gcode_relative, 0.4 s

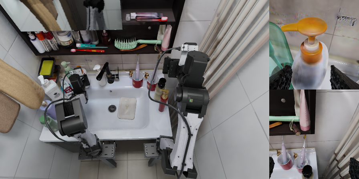R 265 -221 483, 93 -8 -37, -9 -100 0, 94. L 450 315 150, 91 23 -35, 26 -97 3, 48. Camera -160 -32 946, 53 -1 -85, -2 -100 -1

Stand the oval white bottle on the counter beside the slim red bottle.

T2 G91 G1 X15.0 Y4.1 Z-5.5 A-0.1 B0.2 C0.0 S47.7
